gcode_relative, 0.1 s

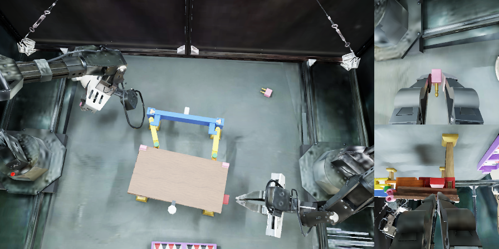R -102 -161 138, 14 86 -50, -99 15 0, 0. L 162 304 110, -26 56 -78, 94 -5 -34, 13. Camera -184 -12 924, 35 0 -94, 4 -100 1

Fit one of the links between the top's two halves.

T2 G91 G1 X3.3 Y3.5 Z-0.9 A2.9 B-2.6 C-1.2 S0.0
